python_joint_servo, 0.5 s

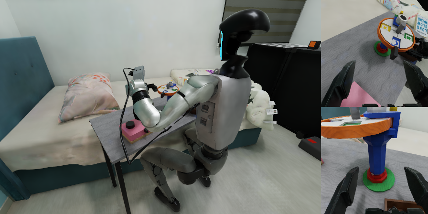R joints -35 -71 84 -24 42 -29 -43, 284 -70 185, 90 44 -5, 44 -90 0, 75. L joints -15 53 17 -16 -56 57 -45, 298 158 286, 53 -74 -41, -72 -65 24, 79. Camera -272 501 563, 70 -51 -49, -59 -81 0
right.servo_j([-0.611, -1.235, 1.461, -0.421, 0.740, -0.511, -0.755])
right.gripper.move(0.075)
left.servo_j([-0.259, 0.928, 0.304, -0.275, -0.979, 0.987, -0.792])
left.gripper.move(0.079)

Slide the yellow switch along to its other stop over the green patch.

right.servo_j([-0.609, -1.236, 1.465, -0.423, 0.736, -0.516, -0.746])
right.gripper.move(0.076)
left.servo_j([-0.267, 0.931, 0.309, -0.271, -0.980, 0.980, -0.792])
